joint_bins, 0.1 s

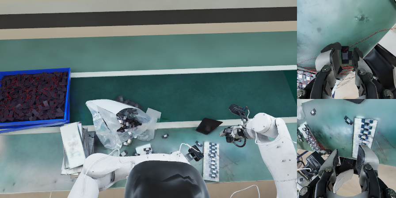R joints -37 -30 54 -84 -1 21 85, 462 -335 180, 17 41 -90, -10 -90 -43, 34. L joints 20 -96 3 -76 24 30 -68, 324 -148 48, 14 -18 -97, -80 -60 0, 18. Camera 76 20 1224, 48 1 -88, 3 -100 1

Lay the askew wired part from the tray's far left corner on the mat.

128 128 128 128 128 128 128 71 130 128 129 130 129 127 130 9
